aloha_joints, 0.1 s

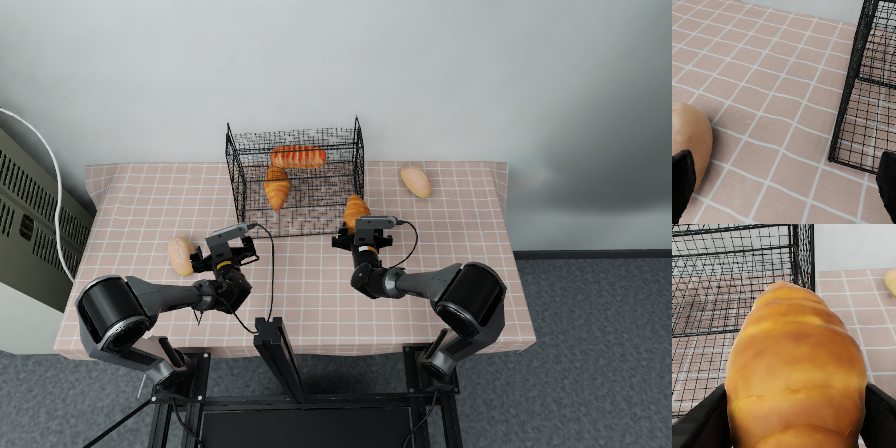R joints 50 89 -31 74 -45 -38, 326 -133 129, 88 3 -48, 2 -100 -3, 63. L joints -52 87 -27 -94 -55 40, 290 213 113, 80 30 -52, 34 -94 -2, 99. Camera -172 -42 1003, 50 -3 -87, -3 -100 2
[-0.901, 1.526, -0.471, -1.645, -0.967, 0.696, 0.99, 0.873, 1.561, -0.535, 1.286, -0.777, -0.662, 0.63]

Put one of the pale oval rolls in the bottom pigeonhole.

[-0.916, 1.482, -0.353, -1.645, -1.011, 0.591, 1.00, 0.941, 1.608, -0.615, 1.355, -0.776, -0.741, 0.22]
